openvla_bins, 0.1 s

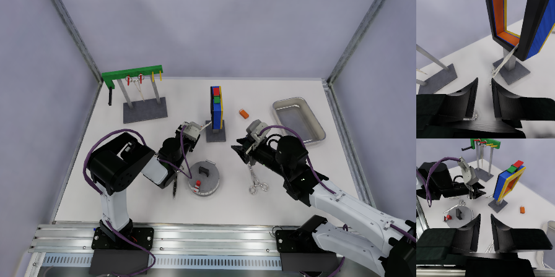R 93 18 752, -73 -46 50, 65 -69 32, 24. L -67 -34 923, 36 -75 56, 89 46 4, 32. Camera 854, -1 -52 -85

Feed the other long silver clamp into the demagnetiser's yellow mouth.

128 128 128 129 128 129 73 133 129 130 130 125 134 96
